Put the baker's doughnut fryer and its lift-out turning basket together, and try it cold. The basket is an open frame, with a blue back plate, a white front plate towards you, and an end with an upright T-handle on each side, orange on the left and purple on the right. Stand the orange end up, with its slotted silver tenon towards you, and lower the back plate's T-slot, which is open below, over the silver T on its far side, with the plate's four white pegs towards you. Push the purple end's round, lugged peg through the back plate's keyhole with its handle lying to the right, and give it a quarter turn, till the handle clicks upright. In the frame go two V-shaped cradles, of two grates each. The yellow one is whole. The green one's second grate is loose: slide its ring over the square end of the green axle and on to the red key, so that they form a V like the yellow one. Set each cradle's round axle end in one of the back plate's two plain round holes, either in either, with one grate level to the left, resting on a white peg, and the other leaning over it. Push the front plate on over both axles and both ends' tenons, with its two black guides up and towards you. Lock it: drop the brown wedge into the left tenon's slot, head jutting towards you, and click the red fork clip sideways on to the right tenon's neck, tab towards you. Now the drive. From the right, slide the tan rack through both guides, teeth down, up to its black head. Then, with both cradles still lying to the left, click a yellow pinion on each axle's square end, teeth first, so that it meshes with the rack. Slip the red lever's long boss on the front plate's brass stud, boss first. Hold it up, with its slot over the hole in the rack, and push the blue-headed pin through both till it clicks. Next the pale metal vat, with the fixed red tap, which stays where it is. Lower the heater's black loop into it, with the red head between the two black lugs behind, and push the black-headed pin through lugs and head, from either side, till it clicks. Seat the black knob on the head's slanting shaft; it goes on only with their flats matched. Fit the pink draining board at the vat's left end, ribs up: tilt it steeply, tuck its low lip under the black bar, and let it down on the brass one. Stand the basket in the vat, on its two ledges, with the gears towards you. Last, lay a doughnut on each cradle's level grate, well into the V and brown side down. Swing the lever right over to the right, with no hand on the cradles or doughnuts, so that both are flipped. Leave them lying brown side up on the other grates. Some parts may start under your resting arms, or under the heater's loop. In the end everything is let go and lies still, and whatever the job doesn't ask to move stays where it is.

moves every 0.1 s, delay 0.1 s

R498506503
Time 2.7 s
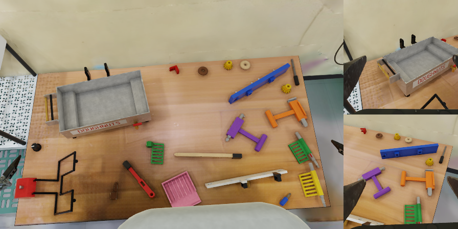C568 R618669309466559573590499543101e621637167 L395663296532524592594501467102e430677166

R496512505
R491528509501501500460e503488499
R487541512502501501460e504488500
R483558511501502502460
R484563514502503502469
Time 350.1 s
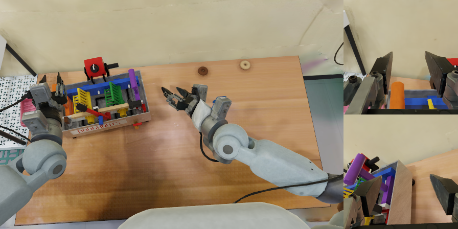C568 R502701359444538574579553532064e623671260 L407679359478525594597499523041e372632219

R556532529508491480500 L495516512e507527501
R554536531507492480500 L497514502
R552536534507492481500 L499511498
R549539536507493482500 L500508498
R548540538506494484500e495501510 L500508498
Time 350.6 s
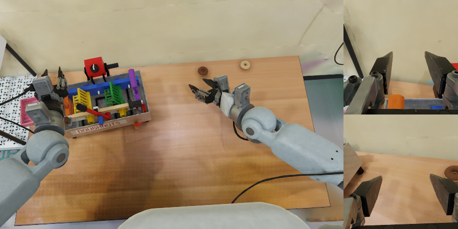C568 R526717374445545571583518553064e631660261 L405682365477524594597499524041e374642220

R537537536504496488500e490507512 L500508498
R530533536503498491500 L501508497
R518522526502499495500 L501508497
R511515518 L501507498
R504506509 L501506498
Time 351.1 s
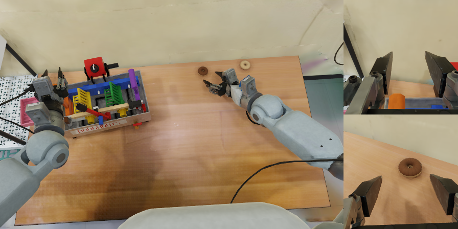C568 R539733390449549570581501559064e626662267 L405682365477524594597499524041e374642220

R502501504 L500506498
L500506498
L500506498
L500506498
L501506498
L501505498
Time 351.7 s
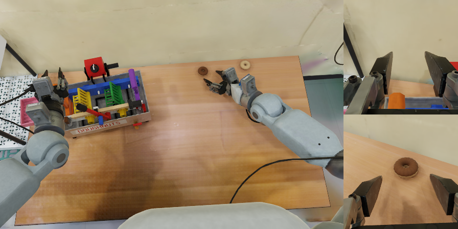C568 R540733391449549570581501558064e625663268 L405682365477525594597499524041e374642220

L500503499
L500502499
L500502499
L500502499
L501502499
L501502499
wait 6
R497502503
R495505507501501499500
R490509512501503500500
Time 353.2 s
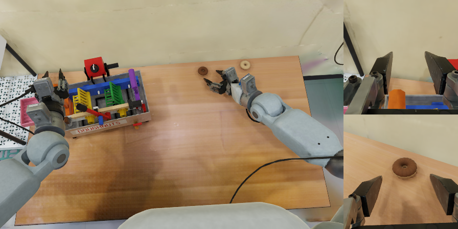C568 R539734393450549571581500558064e624664269 L405683364477525594597499524041e374642220

R487512516500504500500
R489512515
R492510513
R495509511
R494506509
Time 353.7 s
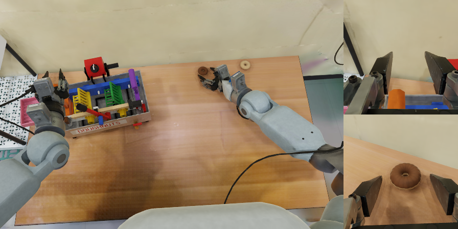C568 R535739399452549573583500555064e617667274 L405683364477525594597499524041e374642220

R496504506
R498503503
R498501501500500501494
R498500500500500501494
R498501500500500500488
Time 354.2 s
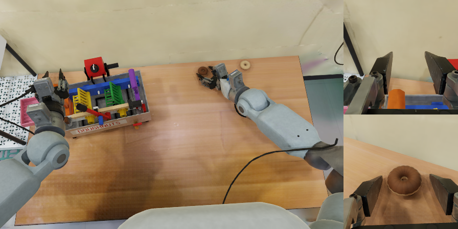C568 R534740401452549573583500555061e615668275 L405683364477525594597499524041e374642220

R498501500500500500488
R498500499500500500488
R498500499500500500488
R498500499500500500488
R499501500500500500488
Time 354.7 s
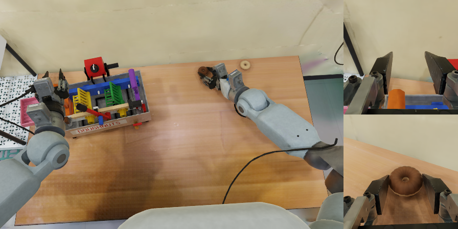C568 R533740401452549573583499555044e615669275 L405683364477525594597499524041e374642220

R499501499500500500488
R498501499500500500494
R498500499500500501494
R498501499500500501494
R498501499499500500504
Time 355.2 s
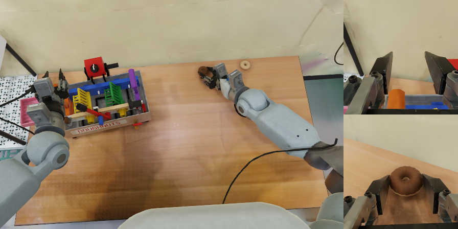C568 R533740401452548573583499555043e615669275 L405683364477525594597499524041e374642220

hold
hold
hold
hold
R499494499 L501493499501501503500
R499487499 L502487499502501505500
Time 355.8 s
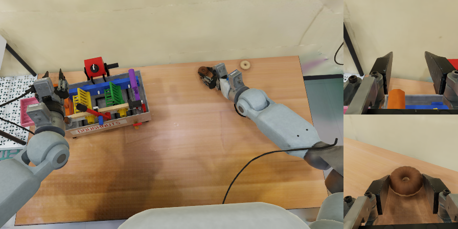C568 R533740401452549573584500555043e615668275 L406683364477525594597500524041e374642220

R497474497500500502500 L506472494506502512515
R494464495499500503500 L511459491509504519515
R479459480494501509500 L518459485510505524510
R467458467490502514500 L520463481511505527500
R458464457486501519500 L523473478512506528500
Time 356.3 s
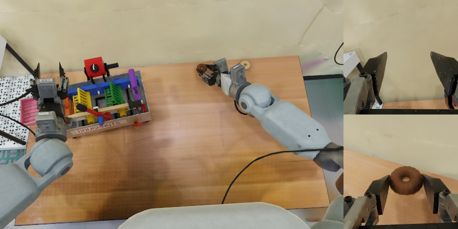C568 R529727395450551570584512552043e620666272 L410665360477504597594529521055e373637219

R456469453483501523500 L523479478512506529500
R459474455481502525500e501514479 L522490477511505529500e500500493
R461478456480503525500e498517479 L522492477511505529500e500501493
R462481458480504526500 L520500478511505529500
R462482457481503526500 L520502478512505529500
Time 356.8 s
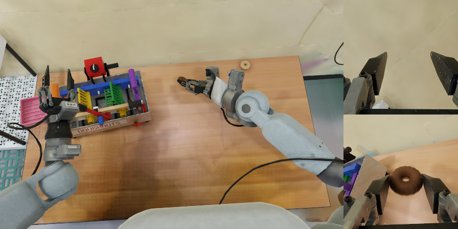C568 R508714372431548555571562535043e621670263 L424655348495473596568570523055e373635216

R462485457480503525500 L518509480511504529500
R461485456480503525500 L518511481511504529500
R458484454481503524500 L518514482512504530500
R458486451481503523500 L518516483512504530500
R461486455486502518500 L516518485512504529500
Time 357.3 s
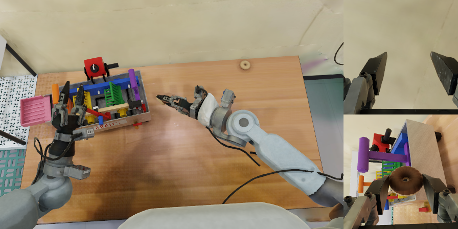C568 R488706348416532544536593501043e618679253 L437658337524457587526589537055e373636216

R466488460490502513500 L516518486512505529500
R476490472494501508500 L516520488513505530500
R484494481497500504500 L516522489513504530500e501502497
R494497494 L515524490513504530500e501502497
R497499497 L515525491512504529500
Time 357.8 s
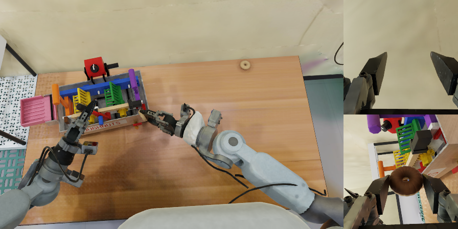C568 R476701333412523542520597487043e614685245 L449667329555461574482581556055e373636216

L516528493513504530500
L517529493513504530500
L517534495513504529500
L518537496513505529500
L517539500511504525500
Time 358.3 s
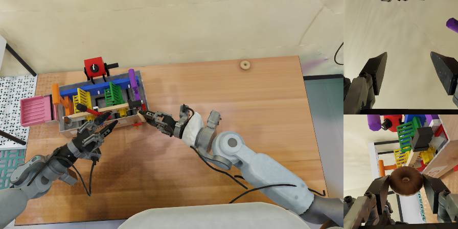C568 R476701333412523542519597487043e613685245 L460684324578484561452546574055e373636217

L517539502510503522500e506521497
L512529502506502514500e506522495
L504518504503500507500
L499509504502500503500
L498503503
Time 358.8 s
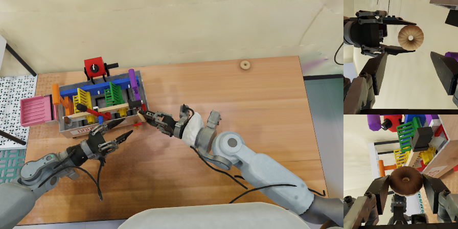C568 R476701333412523542519597487043e613685245 L467699323583500555446523581055e375644216

L498500503
L498499502
L498499502
L499500502
L499500502
L498499502
L498499502
L499500502
L498500502
L498499502
L498499502
L503500506
L507500510500501501500
L511499512
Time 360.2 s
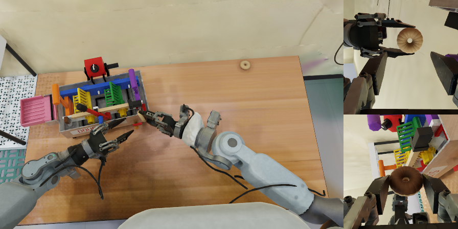C568 R476701333412523542519597487043e613685245 L468700324584500555446522581055e376646217

L511499513501501501500
L513499512
L513500512
L512500510e507516500
L511499509e507515499
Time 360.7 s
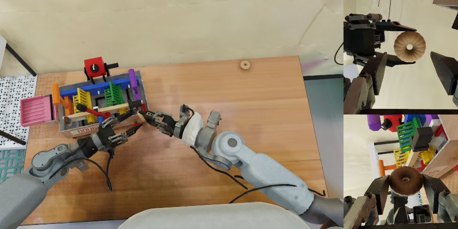C568 R476701333412523542519597487043e613685245 L475700330584501553448522582055e378652219

L505498507
L502499504
L500499503500500501494
L499499503500500501494
L499498502500500500488
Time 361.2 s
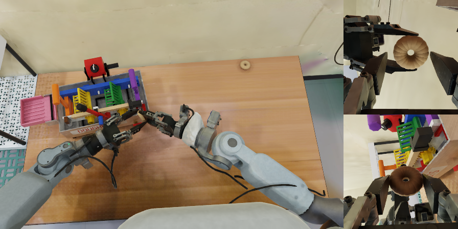C568 R476701333412523542519597487043e613685245 L478700331584501554448522582052e380656219

L499499502500500500488
L499499502501500500488
L499499501501500501488
L499499501501500501494
R500500500500500500514 L500499501500500500494
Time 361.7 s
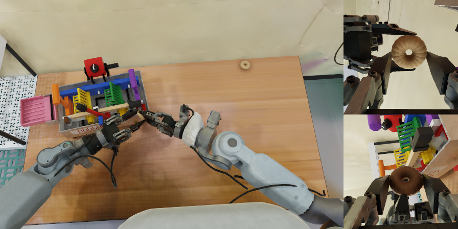C568 R476701333412523542519597487043e613685245 L477700332584501554447522582043e380656219

R501500500500500500513 L500499501500500500494
R501500500500500500510 L499499501500500500504
hold
hold
hold
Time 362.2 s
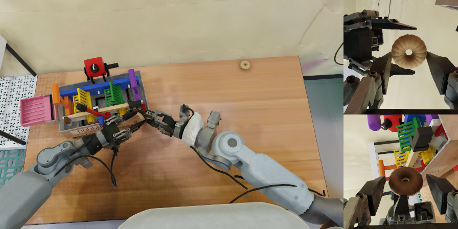C568 R476701333412523542519597487055e614685245 L478700332584501554448522582043e380656219

hold
R506498497
R511497495
R520494490
R526492486
R531493489 L497493501499498500500
R533495492501500498500 L495487502497496499500
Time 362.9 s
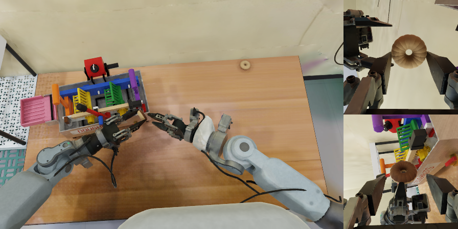C568 R485699329412523542519597487055e622679240 L477699332584501554447522582043e379654219

R544502505503502493510 L489475504489490497500
R552506514505502489510 L483467505483484495500
R556510523507503485507 L482465504480481494500
R556513527508504482500 L484471503478480493500
R556516530509505478500 L484476502477480493500
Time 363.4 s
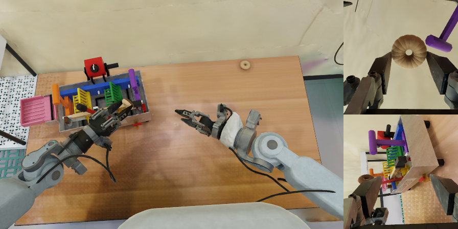C568 R509702334419535547536593494064e635664237 L466687337566512575430546554043e373633216

R556516534510506476500 L483479503477479493500
R554515535510506476500e506489503 L483484504478479494500
R553516536511506475500e502495504 L483485505478480494500
R552516537511506474500 L481487507478479493500
R550517537511506474500 L480487509479479494500
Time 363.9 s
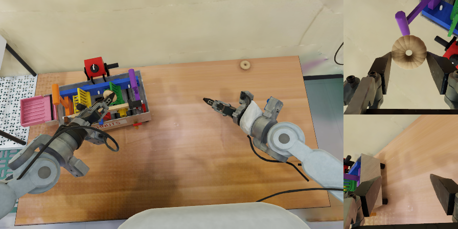C568 R537711352445554563573568505064e639657239 L452680341534542584427568496043e371612218

R548519538511506475500 L480490509479479494500e499553499
R547521539510506476500 L478490511480478493500
R546522540509506477500 L476493513480477492500
R546522541509506478500 L475495515479476492500e522574551
R544524541508505480500 L476499515479477493500
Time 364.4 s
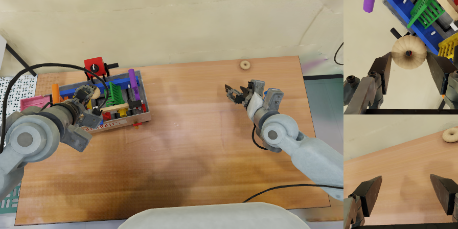C568 R561720373478557579596528507064e636661245 L440680343509573568449562441043e374639225

R543526543507505482500 L474505514479477493500
R537525539505504487500 L474512512478476493500
R531523535503503491500 L473516511477476493500e491436538
R522516525502502494500e487512511 L465521509476475495500e495434534
R513510517501502497500e490510507 L462526509476474496500
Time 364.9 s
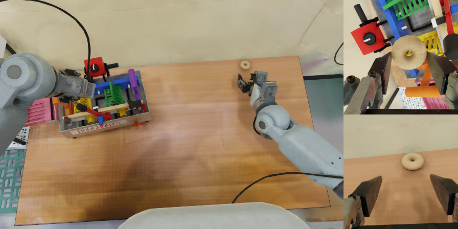C568 R578731392496550586600502503064e629668253 L429685347500594535488535407043e378637250

R506505507 L464532508478477496500
R503501503 L469537505480479496500
L476531503486485498500
L484521502492492500500
L493510500497497500500e502492505
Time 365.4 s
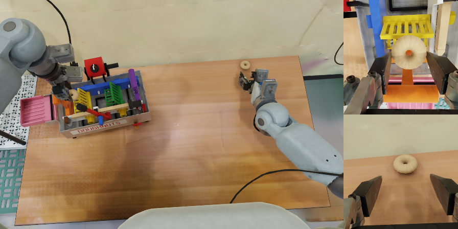C568 R580733395498550587600501502064e626670255 L416700349501600504522503403043e381623263

L498504499e500492502
L498500500
L499501499
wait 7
L500500500500500499500
L501499501501501499500
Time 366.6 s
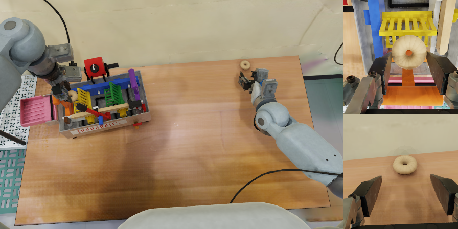C568 R580733395498550587600501502064e626670255 L415702349502600502524502403043e381621264

L497503500501501502500
L495508499500500504500e501487504
L494514497498500506500e504485508
L492514498498500508500
L498516500499500505500
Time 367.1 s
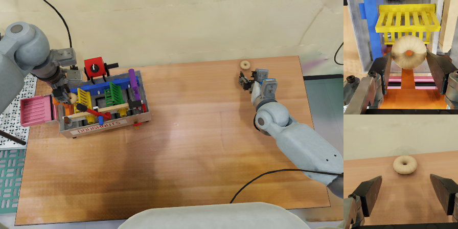C568 R580733395498550587600501502064e626670255 L413705349496600501523502403043e381618265

L502517501
L505517501500500499500e503497505
L506514501500500497500e502495503
L502509501500500498500
L502507502501500496500
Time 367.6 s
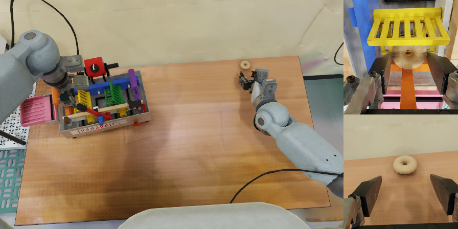C568 R580733395498550587600501502064e626670255 L415713349495600501523502403043e383618267

L504507501501500495500
L502505501501499496500
L502504502501500496500e499495499
L502504501501500495500e499494498
L499504501501499496500
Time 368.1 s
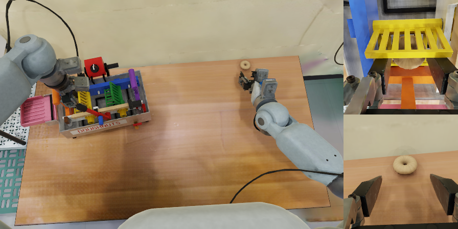C568 R580733395498550587600501502064e626670255 L417716349504600503523502403043e382618266

L500503501501499496500
L500502501
hold
hold
hold
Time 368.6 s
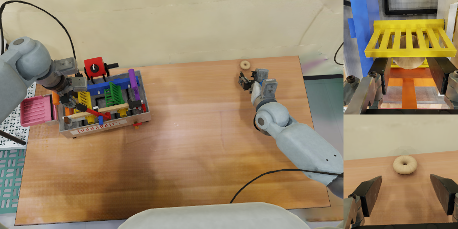C568 R580733395498550587600501502064e626670255 L417716350508600505523503403043e381618264

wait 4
L500500500500500500514
L500500500500500500513
L501500500500500500509
hold
hold
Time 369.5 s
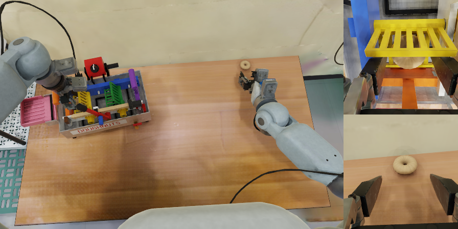C568 R580733395498550587600501502064e626670255 L417717350508600505524503403055e381618264

hold
R500503504
R500505508500499500500
R501509514
R502513518499498499500
R501513517
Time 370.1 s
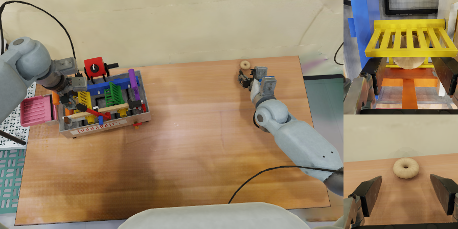C568 R580735400496550587600501504064e624671258 L417717350508600505524503403055e381618264

R504511515
R502509511
R501507509
R501504506
R501503504
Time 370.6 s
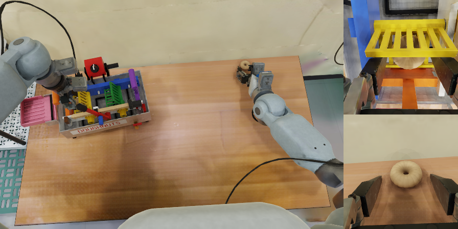C568 R580739406496551586600500504064e620673263 L417717350508600505524503403055e381618264

R501501502501500500494
R500501500500500500494
R499501499500500500488
R499501499500500500488
R499501499500500500488
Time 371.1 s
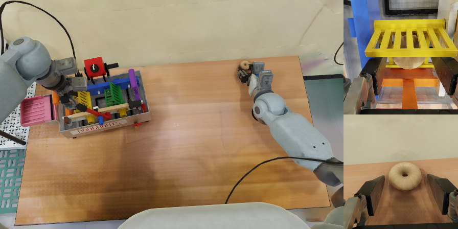C568 R580740407496550586600500504055e619673263 L417717350508600505524503403055e381618264

R499501500500500500488
R499501500500500500488
R500501499500500500488
R500500499500500500488
R500500499500500500494
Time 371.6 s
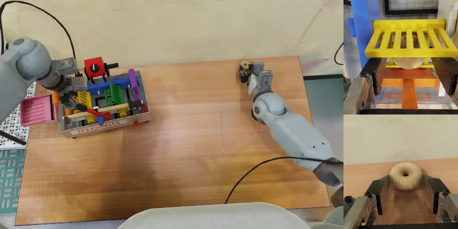C568 R580740407496550586600500504043e619673263 L417717350508600505524503403055e381618264

R500494499500500500494 L499493499
R500488499500500500494 L499486499
R492482493500498500504 L497475500
R484479488501497500500 L496467500
R471487479501494501500 L498462501502500500500
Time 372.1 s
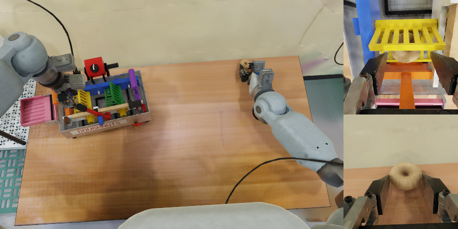C568 R578735405495550586600500506043e621672262 L417710349508600504523502403055e380616263

R462497472500492501500 L500460501503501499500
R460501468500491500500 L510452502507502495509
R459500468500491500500 L519444504511503492509
R461500469500491500500 L534445504511506491507e493488482
R460500469501491500500e502504487 L545450505511508492500e497489492
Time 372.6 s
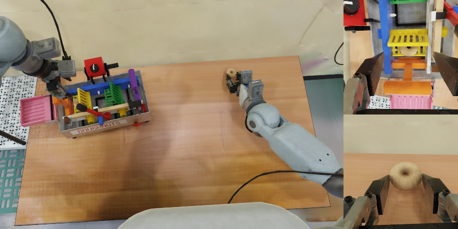C568 R561733391483550585598500519043e625671256 L422687350516598514521511403063e377611257

R461500469501491500500e500505487 L555466506508509493500
R460500468500492501500 L561480505505510493500
R459499469500492501500 L565497505502510493500
R459500468500491500500 L565508505500509493500
R460501468500491500500 L563519505497507493500
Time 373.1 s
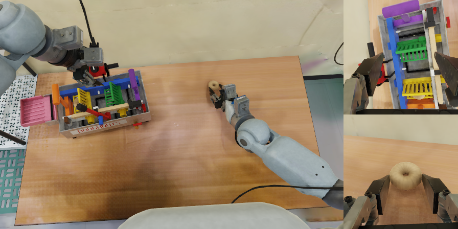C568 R542732376470549582594500534043e625672252 L452675354532592521508519402064e380609262

R461500469500491500500 L560524506496505493500
R467504473499493500500 L556531507495503493500
R473506478500495501500 L554534506495502494500
R483511486500497500500 L552538506494500494500
R491515491 L551540506494499495500e529532528
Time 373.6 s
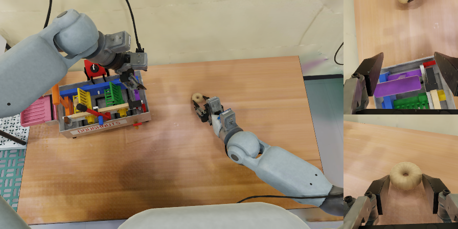C568 R526734364461549578589500545043e625674250 L484689358545589512502512401064e392616280

R497515496 L547545506494498496500e531534526
R499515497500499500500 L546547505494498496500
R500509498 L537545504494497498500
R501505499e498504496 L530541504495497499500
Re498504496 L518529504496498500500
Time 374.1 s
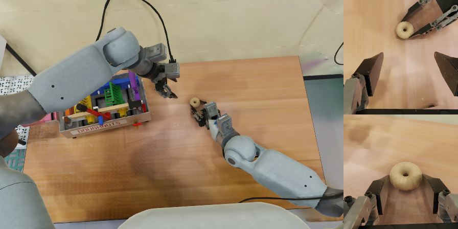C568 R525739362460549578589499546043e623676250 L508710360550586505505503400064e407630292

L509520502
L502509503
L499505501
L498502501
L499501501
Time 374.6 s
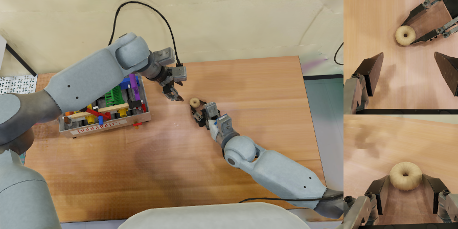C568 R525740362460549577589499546043e623676249 L512717361550587503506500400064e412634295

L499501501
L499501501
L498501501
L498501501
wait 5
R500499500500500500517
R500499500500500500518
R500500500500500500513
hold
R502497495
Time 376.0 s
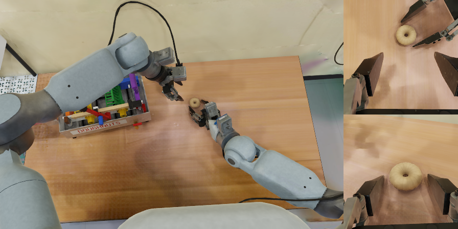C568 R525740362460549578589499546058e623676248 L512717361550587503506500400064e412634295

R504494490
R509489483
R511485477
R515482475
R518480475
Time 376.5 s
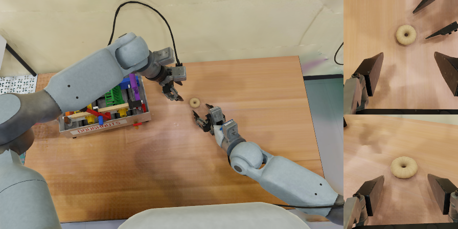C568 R529735355460549577589499546059e629670244 L511717361550587503506500400064e412634295

R527477473
R533474470
R532476472
R528478475
R518485482
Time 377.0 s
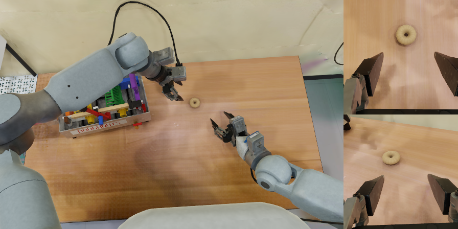C568 R545724342460549578589499546059e642652236 L511717361550587503506500400064e412634295

R511491489
R503495494
R501498498
hold
hold
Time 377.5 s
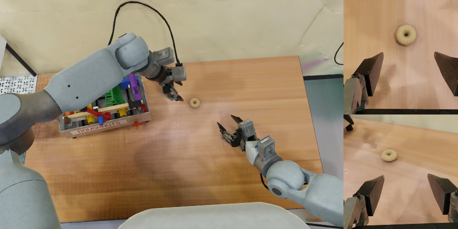C568 R549721338460549577588499547059e646642234 L511717361550587503506500400064e413635295

hold
L504507500
L507513500
L514523499
L518529500
L519533500
L518533501500499500500
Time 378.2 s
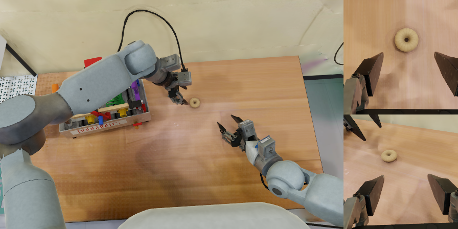C568 R549721338460549577589499547059e646642234 L517727361550586503506500400064e418639297

L514527501
L512522500
L509516502
L508513501
L505508501
